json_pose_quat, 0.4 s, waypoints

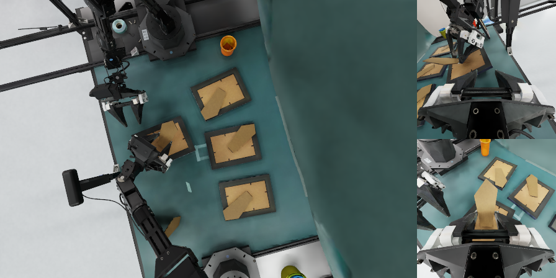R -106 74 86, 59 50 -63, 67 -75 4, 45. L -200 162 74, -3 -95 -32, -97 11 -23, 48. Camera 36 2 940, 1 4 -100, 97 -26 0
{"right": {"position": [-0.106, 0.074, 0.086], "rotation": [0.136, -0.841, -0.330, -0.407], "gripper": 0.045}, "left": {"position": [-0.200, 0.162, 0.074], "rotation": [0.365, 0.493, -0.648, 0.452], "gripper": 0.048}}

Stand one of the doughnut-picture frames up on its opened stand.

{"right": {"position": [-0.072, -0.027, 0.144], "rotation": [0.177, -0.940, -0.227, -0.183], "gripper": 0.000}, "left": {"position": [-0.185, 0.117, 0.121], "rotation": [0.292, 0.386, -0.668, 0.565], "gripper": 0.052}}
